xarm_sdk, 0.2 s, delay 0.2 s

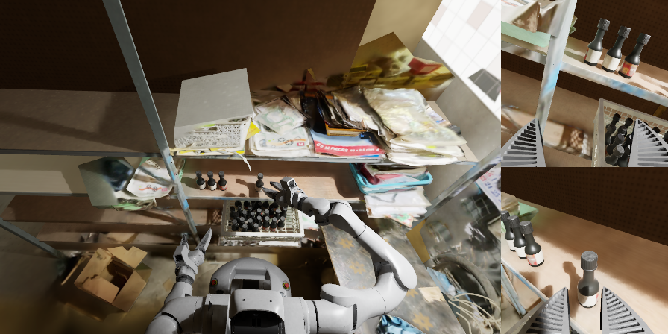R 560 -65 115, 66 53 -54, 63 -78 0, 42. L 356 261 5, 93 0 -37, 12 -95 30, 118. Camera -80 31 1075, 62 -1 -79, 2 -100 3
right.set_servo_cartesian([560.3, -65.2, 115.5, 179.9, -57.6, 39.1])
right.set_gripper_position(301)
left.set_servo_cartesian([356.2, 260.9, 4.6, 141.0, -61.3, 42.6])
left.set_gripper_position(839)

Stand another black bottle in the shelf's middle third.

right.set_servo_cartesian([526.7, -76.5, 66.0, 179.5, -57.7, 38.7])
right.set_gripper_position(252)
left.set_gripper_position(843)
